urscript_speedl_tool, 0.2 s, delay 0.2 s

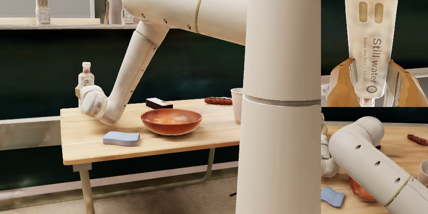R -306 240 1308, -44 -9 90, -90 3 -43, 79. Camera 345, 0 24 97, 100 0 0

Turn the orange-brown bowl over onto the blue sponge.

speedl(in_tool([-0.104, -0.012, -0.186, -0.01, 0.12, -0.03]), a=5)
rq_move(59)
